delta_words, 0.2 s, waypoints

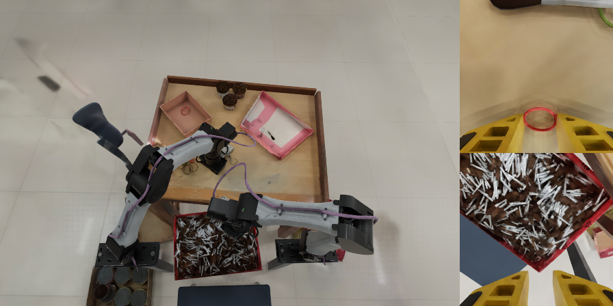R 37 884 175, -9 100 1, 69 5 72, 18. L -46 958 421, -1 100 -1, 80 0 -60, 24. Camera 970, 2 89 46, 100 -2 0

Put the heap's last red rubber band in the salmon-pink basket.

R away 1 tipaway 0 close 1 L up 71 tipaway 7 tipright 6 close 10
